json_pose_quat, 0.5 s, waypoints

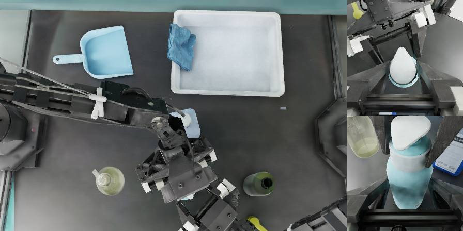R -138 -16 75, 61 68 -41, 75 -67 0, 52. L -138 -14 136, -55 -26 -79, -44 90 1, 37. Camera -160 5 803, 26 1 -97, 2 -100 -1
{"right": {"position": [-0.138, -0.016, 0.075], "rotation": [0.223, -0.767, -0.342, -0.495], "gripper": 0.052}, "left": {"position": [-0.138, -0.014, 0.136], "rotation": [0.317, 0.215, -0.921, 0.068], "gripper": 0.037}}

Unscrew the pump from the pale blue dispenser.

{"right": {"position": [-0.136, -0.016, 0.072], "rotation": [0.219, -0.768, -0.344, -0.493], "gripper": 0.039}, "left": {"position": [-0.137, -0.015, 0.136], "rotation": [0.293, 0.402, -0.857, 0.133], "gripper": 0.024}}
